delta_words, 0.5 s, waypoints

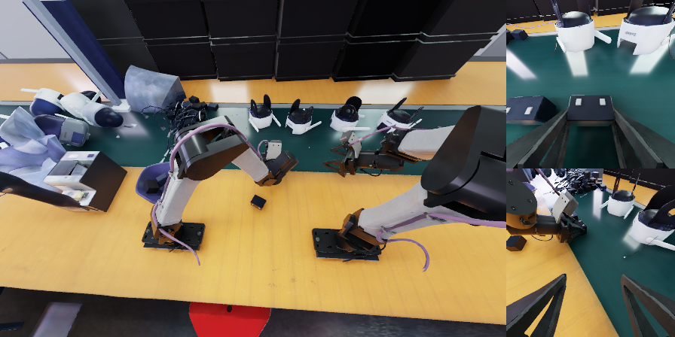R 280 479 359, -71 51 48, 56 0 83, 72. L 63 572 443, 1 45 89, 100 6 -5, 52. Camera 594, -2 84 55, 100 3 0

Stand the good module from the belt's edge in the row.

R right 0 tipaway 0 open 1 L right 7 up 5 away 3 tipaway 1 tipright 3 close 10
